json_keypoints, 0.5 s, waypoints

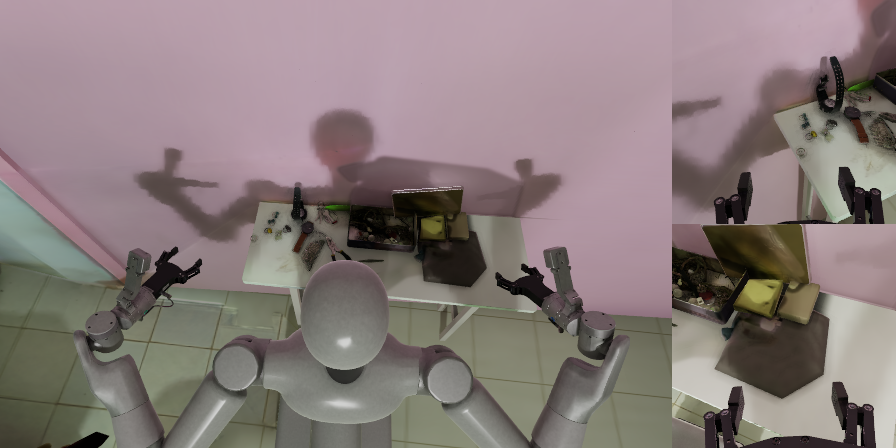R 264 -434 239, 76 31 -57, 37 -93 -1, 71. L 260 420 234, 87 -38 -31, -39 -92 2, 71. Camera -168 20 1206, 50 1 -87, 5 -100 2
{"right": {"points": [172.7, -470.6, 307.0, 247.7, -391.5, 239.2, 281.0, -475.8, 238.3]}, "left": {"points": [155.4, 465.6, 271.0, 242.0, 378.3, 234.6, 277.7, 461.6, 232.8]}}

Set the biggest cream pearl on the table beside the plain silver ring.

{"right": {"points": [319.0, -385.9, 234.2, 356.8, -277.5, 177.0, 423.5, -338.8, 176.5]}}
